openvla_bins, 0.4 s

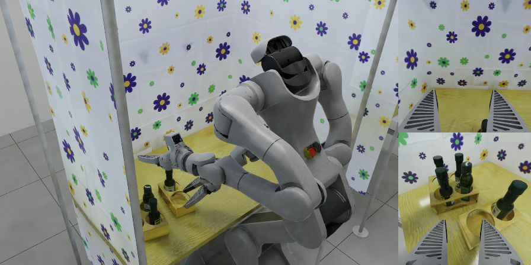R -49 263 1487, -70 61 36, -6 -56 82, 78. L -175 72 1429, -59 -11 80, 77 -37 52, 119. Camera 1153, 0 -83 -56

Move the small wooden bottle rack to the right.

106 159 145 128 127 127 165 128 128 128 128 128 128 253
